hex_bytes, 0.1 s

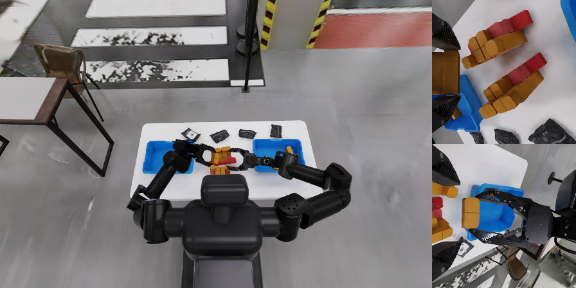R 40 1186 618, -86 42 30, 10 -44 89, 77. L -47 1229 648, 60 79 12, 29 -36 89, 63. Camera 1437, -2 86 52, 100 2 0

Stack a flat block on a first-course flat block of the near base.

80080080080080080040D7F681280580B8127E4CB1
